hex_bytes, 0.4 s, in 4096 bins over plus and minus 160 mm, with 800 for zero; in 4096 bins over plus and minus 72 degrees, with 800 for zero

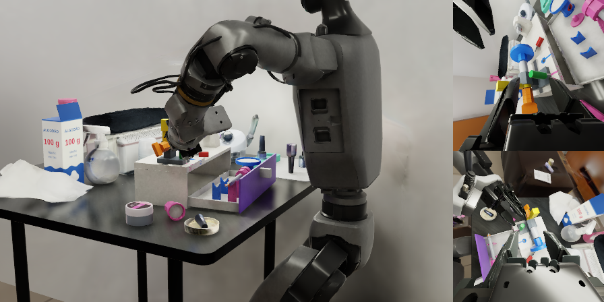R -64 133 1106, -59 70 -42, -74 -24 63, 42. L -88 206 1051, -13 38 92, 43 85 -29, 46. Camera 340, 0 21 98, 100 -1 0

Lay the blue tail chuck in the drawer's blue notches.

75486490D86D5AC6147AD6177BE6468CB7B085E6EB
